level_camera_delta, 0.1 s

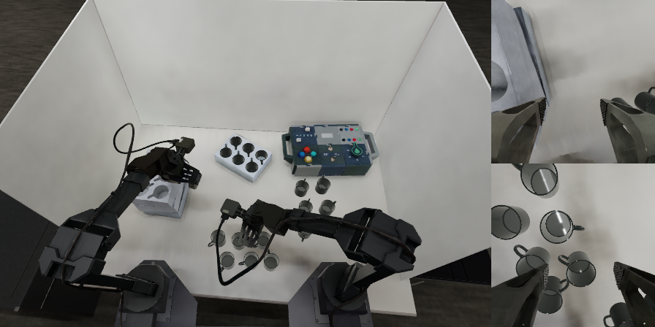R 0 889 292, -14 98 12, 42 -6 91, 68. L -218 819 429, 11 99 11, 94 -7 -33, 59. Camera 1030, -2 85 53, 100 2 0

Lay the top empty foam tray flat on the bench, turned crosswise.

R501538437491483488500 L432495534494488507499
